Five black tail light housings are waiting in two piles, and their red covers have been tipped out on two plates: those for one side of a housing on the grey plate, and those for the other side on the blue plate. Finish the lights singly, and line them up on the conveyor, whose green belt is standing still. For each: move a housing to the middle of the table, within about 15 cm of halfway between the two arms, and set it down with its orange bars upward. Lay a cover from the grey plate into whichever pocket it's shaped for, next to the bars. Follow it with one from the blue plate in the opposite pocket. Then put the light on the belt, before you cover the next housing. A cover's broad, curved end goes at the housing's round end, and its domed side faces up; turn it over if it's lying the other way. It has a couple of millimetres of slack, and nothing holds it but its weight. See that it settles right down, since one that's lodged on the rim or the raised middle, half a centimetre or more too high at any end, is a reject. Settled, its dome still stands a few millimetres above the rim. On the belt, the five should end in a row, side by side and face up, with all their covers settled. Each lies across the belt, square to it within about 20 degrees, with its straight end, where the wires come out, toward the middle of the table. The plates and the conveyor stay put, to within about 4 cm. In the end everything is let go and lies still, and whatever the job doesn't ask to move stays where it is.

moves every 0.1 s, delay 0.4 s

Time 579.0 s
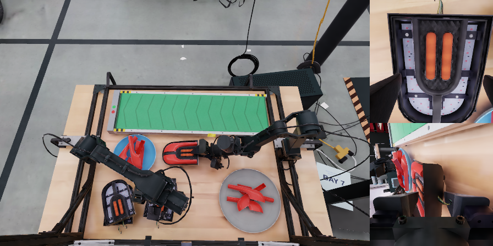C565 R514747327414551501551586499041 L480728273496599489401497515079

R500496500500500502490
R500491499500499503490
R501490500500500503490
R500490500500500504490
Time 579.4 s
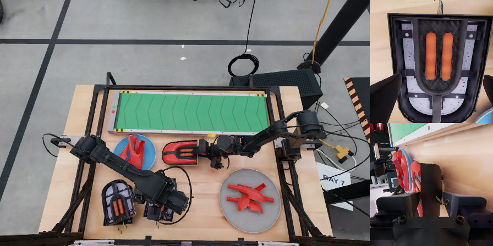C565 R514747327414551501551586499041 L480728273496599489401497515079

R500485500500500504490
R500478500500500504490
R500476500500500504490
R500476500500500504490
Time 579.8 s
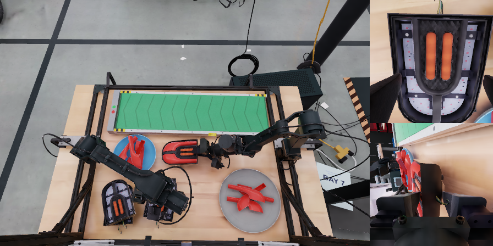C565 R514744327412548501548588499041 L480728273496599489401497515079

R500485500
R499494500
hold
hold
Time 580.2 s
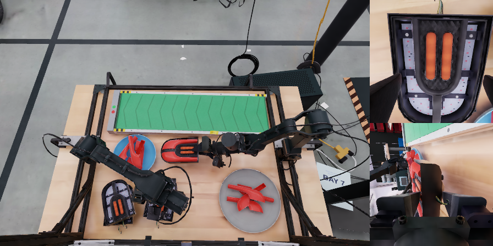C565 R514736327410543501543590499041 L480728273496599489401497515079

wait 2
R510499506500508501490
R521499513499515501490
R527501516499519500490
R526501517499520500490
R527502514499519500490
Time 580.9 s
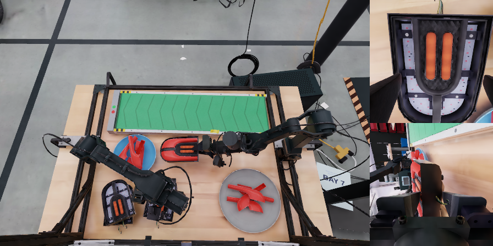C565 R515734327409542503542591499041 L480728273496599489401497515079

R527502516499519500490
R527501516499519500490
R527501515499519500490
R527502515499519500490
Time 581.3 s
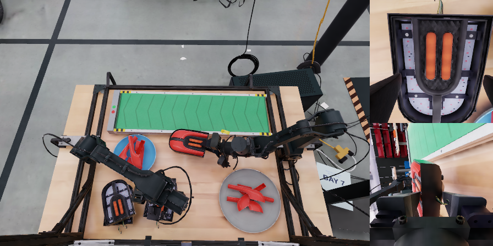C565 R525734334413541528539591488041 L480728273496599489401497515079

R527502516499520500490
R528501516499520500490
R528501515500519500490
R527501515500519500490
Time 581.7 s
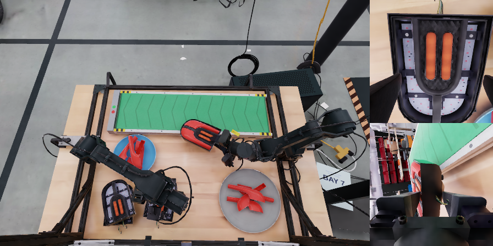C565 R536733339423541549534591478041 L480728273496599489401497515079

R527501515500519500490
R527501516500519500490
R528501515500519500490
R528500515500519500490
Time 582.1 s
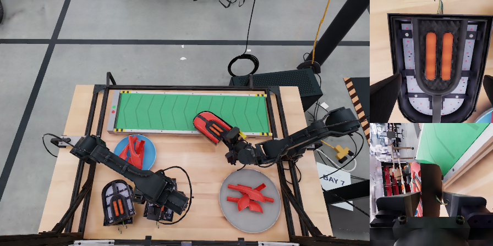C565 R547733345438540568527592471041 L480728273496599489401497515079

R527500515500519500490
R527501515500519500490
R528501515500519500490
R528501515500519500490
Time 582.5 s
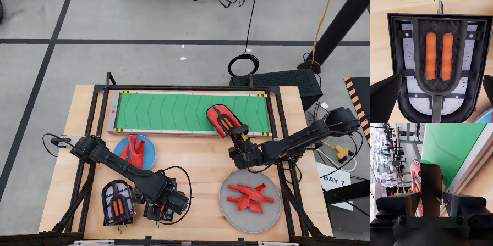C565 R557733351458540582518592465041 L480728273496599489401497515079

R527500515500519500490
R527506514500519500490
R528513514500519500490
R517511508500511500490
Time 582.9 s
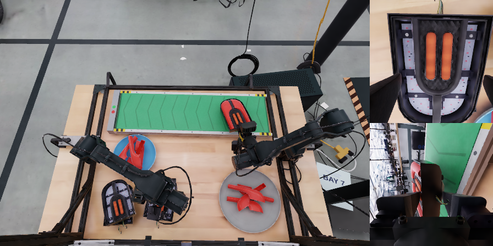C565 R568733357481539590508592461041 L480728273496599489401497515079

R506505503500503500490
R500503500
R501505501
R501505501
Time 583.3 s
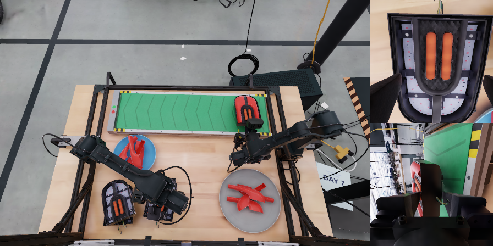C565 R578736362502540592497592461041 L480728273496599489401497515079

R501506500
R501503500501500499514
R501501500501500499511
R501500501500501499510
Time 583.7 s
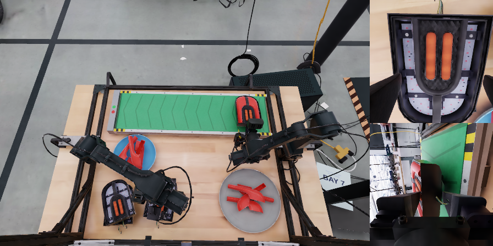C565 R577738362501540592497592460041 L480728273496599489401497515079

hold
hold
hold
R501498493
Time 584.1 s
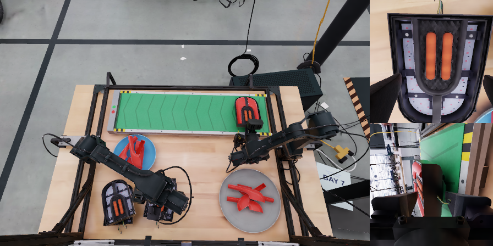C565 R577739362501539592497592461051 L480728273496599489401497515079

R501494486
R500492482
R500493483
R500484490
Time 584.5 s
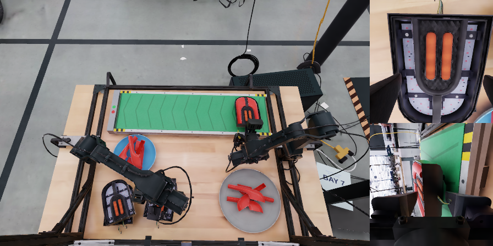C565 R578738361502539592498592461051 L480728273496599489401497515079

R500474497
R501468500500500500509
R501468500500499500509
R500481500500500500506
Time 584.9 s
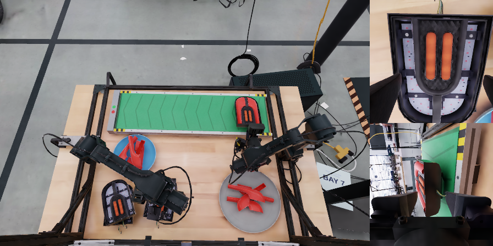C565 R578734355502539592497592461051 L480728273496599489401497515079

R500494500
hold
hold
hold
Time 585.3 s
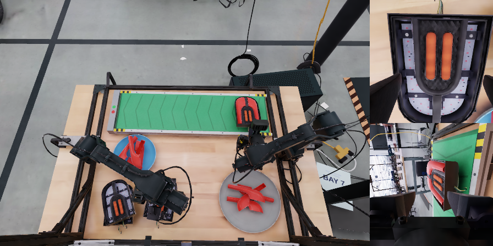C565 R578723355502538592499592462060 L480728273496599489401497515079

hold
L500506501501500500492
L500512500501500500492
L500515500501500500494
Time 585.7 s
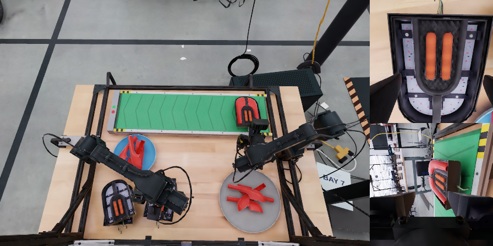C565 R578723355502539592498592461060 L480728273496599489401497515079

L500514500
L501514500
L500514500
L500510501
L500505501
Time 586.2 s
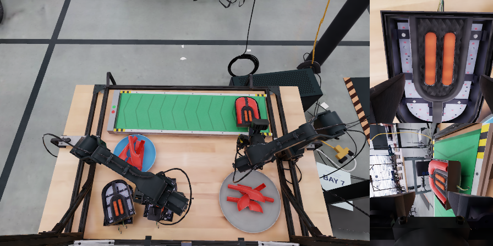C565 R578723355502539592498592461060 L480733273496599490401497515071

L500502501
L500503500
L500503500
L500502500501500500460
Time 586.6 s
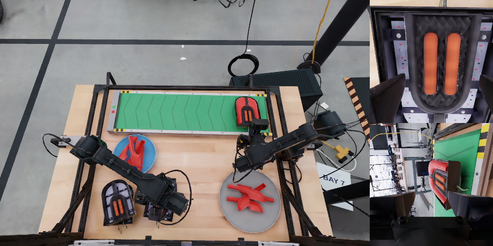C565 R578723355502539592498592461060 L480737273495599490401497515071

L500501501501500500460
L500500501501500500460
L500501500500500500460
L500500501500500500460
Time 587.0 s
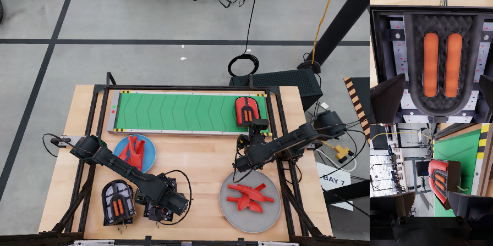C565 R578723355502539592498592461060 L480738273496599491401497515059

hold
L500494500
L499488500
L500474500498500497490
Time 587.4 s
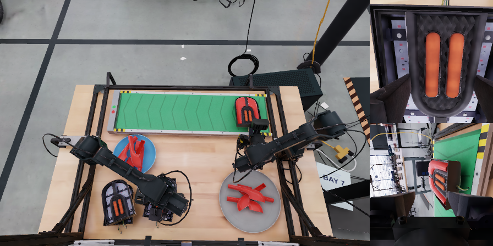C565 R578723355502539592498592461060 L480738273496599491401497515058

L500462499496500493490
L501456499494500491490
L500456499494500491490
L500457500494500491490
L500457500495500491490
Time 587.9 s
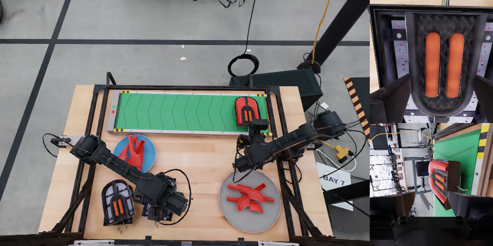C565 R578723355502539592498592461060 L480729274499599489401501515058

L500456500495500491490
L500456499494501491490
L500456500494500491490
L500456500494500491490
